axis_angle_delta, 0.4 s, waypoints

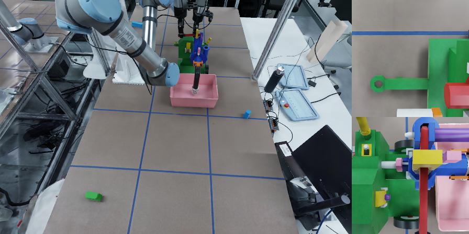R 397 -41 371, 7 1 -100, -3 -100 -1, 34. L 485 160 246, -13 -2 -99, -1 -100 2, 64. Camera 420 -1132 1012, -3 57 -82, 100 5 0

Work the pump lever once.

right position: 0.0 0.0 -0.8; rotation: 0.43 0.90 -0.02 0.1; gripper: 3.3
left position: 0.0 0.0 0.0; rotation: 0.93 -0.26 -0.27 0.3; gripper: 6.4
